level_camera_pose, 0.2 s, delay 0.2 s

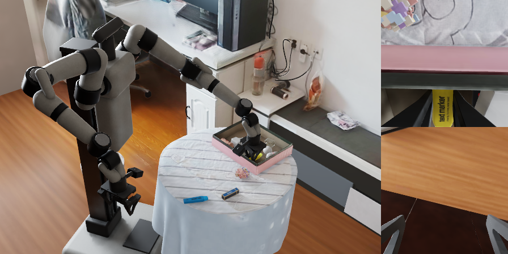R -238 1070 1084, -1 100 0, 84 1 -54, 89. L 271 1221 1538, 0 100 0, -65 0 76, 21. Camera 1249, 0 56 83, 100 0 0
R441767521499600500584501446089 L568805635500600500435500576021

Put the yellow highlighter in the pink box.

L567807634500600500436500577034
